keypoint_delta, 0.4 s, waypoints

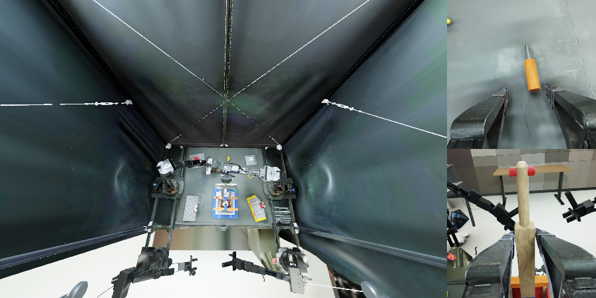R 30 911 50, -1 -2 -100, -100 1 1, 21. L -58 1212 356, 66 75 -6, -12 3 -99, 42. Camera 1234, 1 90 43, 100 -1 0

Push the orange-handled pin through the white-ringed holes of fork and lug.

R500500500486500500514500500 L501504496503499539493502457
